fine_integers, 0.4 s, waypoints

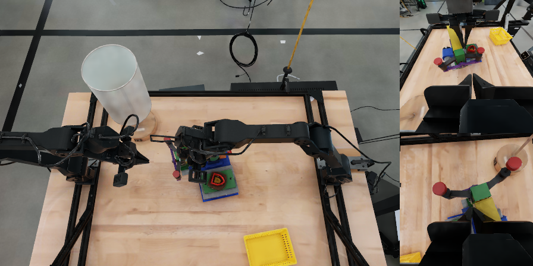R 14 60 173, 0 42 -91, 100 -3 -1, 0. L -3 198 216, -1 -76 -65, -100 3 -1, 0. Camera -271 15 1049, 40 1 -92, 1 -100 -1
1405,5952,17328,-20102,-19472,-4312,0,-311,19802,21558,16831,-17366,7873,0

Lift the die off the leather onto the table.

251,4773,19198,-20053,-19513,-4346,0,-310,19804,21551,16832,-17388,7855,0
